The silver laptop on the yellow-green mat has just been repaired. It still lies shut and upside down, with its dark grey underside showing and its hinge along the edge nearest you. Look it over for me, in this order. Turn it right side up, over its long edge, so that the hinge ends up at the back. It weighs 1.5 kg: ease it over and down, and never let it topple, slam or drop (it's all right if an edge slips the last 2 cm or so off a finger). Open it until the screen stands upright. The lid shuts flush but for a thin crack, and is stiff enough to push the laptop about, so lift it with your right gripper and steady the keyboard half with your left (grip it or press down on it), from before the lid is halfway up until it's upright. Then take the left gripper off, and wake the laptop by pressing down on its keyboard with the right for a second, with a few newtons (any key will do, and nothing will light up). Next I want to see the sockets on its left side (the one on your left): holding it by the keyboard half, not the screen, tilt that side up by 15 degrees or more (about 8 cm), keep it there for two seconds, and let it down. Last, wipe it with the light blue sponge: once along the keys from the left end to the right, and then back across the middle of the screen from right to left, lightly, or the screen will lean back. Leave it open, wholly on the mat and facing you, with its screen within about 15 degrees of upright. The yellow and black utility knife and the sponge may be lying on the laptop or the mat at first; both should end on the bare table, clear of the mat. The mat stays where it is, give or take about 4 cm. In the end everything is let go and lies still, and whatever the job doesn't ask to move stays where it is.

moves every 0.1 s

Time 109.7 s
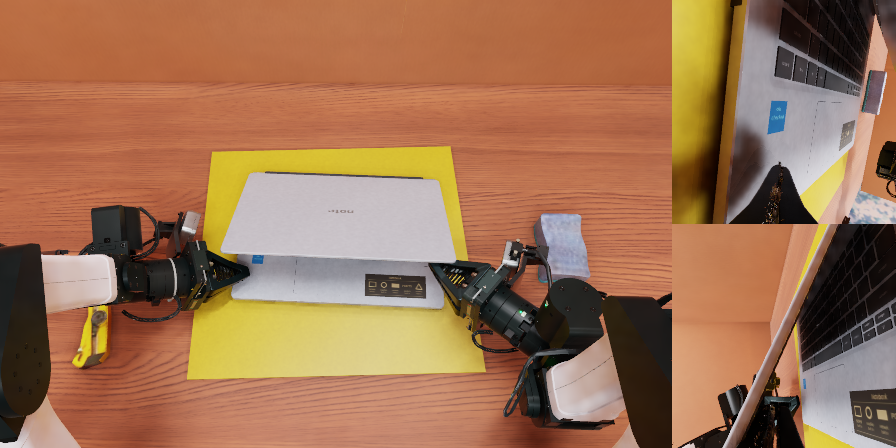C562 R531661322429517568515598492000 L464680326582549529547413514000

R502495507498501500500 L499540484487496510500
R503490511497501500500 L496543483486496512500
R505483518497502499500 L496543482486496512500
R507476523498502499500 L495546481486496513500
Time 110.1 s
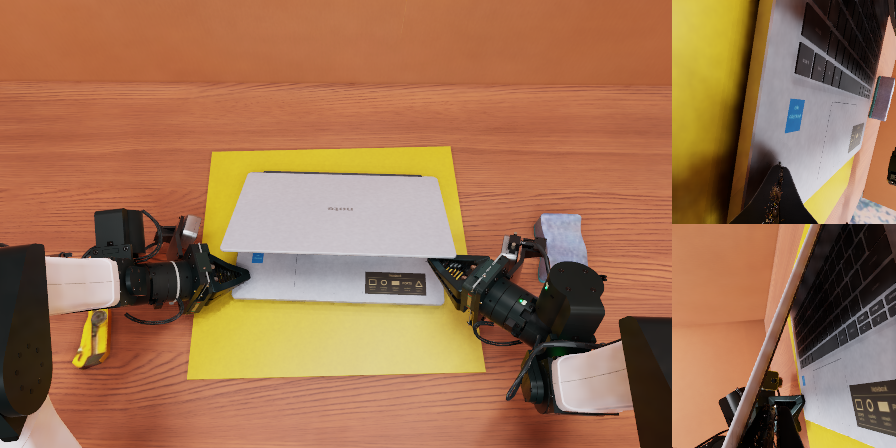C562 R530661325428523565515597482000 L464681326581551530548414517000

R507470528501502499500 L495546480486497513500
R507467530503502499500 L495545480486497513500
R507470532503502499500 L495545479486498513500
R507473533502503499500 L495545479486498513500
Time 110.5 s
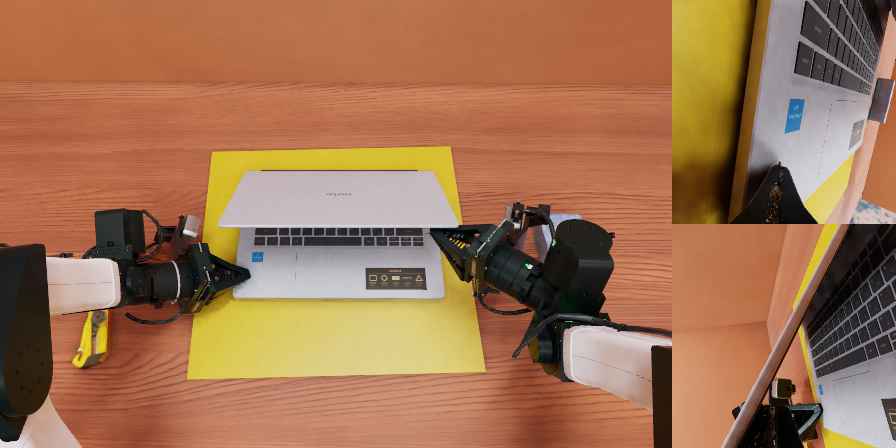C562 R531653332427525563515597480000 L464682326581551530548414517000

R506476534502504499500 L495545479487498513500
R506478535501504499500 L494545480487498513500
R505482537501505498500 L494545479486498513500
R505487539500505498500 L494545479487498513500
